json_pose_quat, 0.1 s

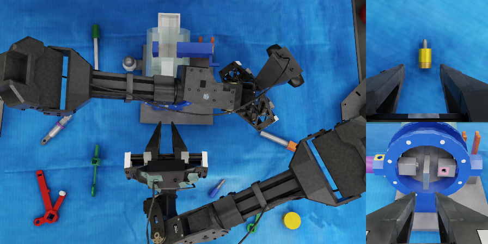R -32 15 121, 96 3 -26, 3 -100 -2, 15. L 63 -186 25, 27 -43 -86, -85 -53 0, 29. Camera -168 -2 809, 21 -2 -98, 1 -100 2
{"right": {"position": [-0.032, 0.015, 0.121], "rotation": [0.015, -0.794, -0.007, -0.607], "gripper": 0.015}, "left": {"position": [0.063, -0.186, 0.025], "rotation": [0.127, 0.846, -0.466, 0.227], "gripper": 0.029}}

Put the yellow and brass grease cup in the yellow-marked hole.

{"right": {"rotation": [0.015, -0.794, -0.008, -0.607], "gripper": 0.014}, "left": {"position": [0.064, -0.190, 0.019], "rotation": [0.128, 0.846, -0.465, 0.228], "gripper": 0.028}}
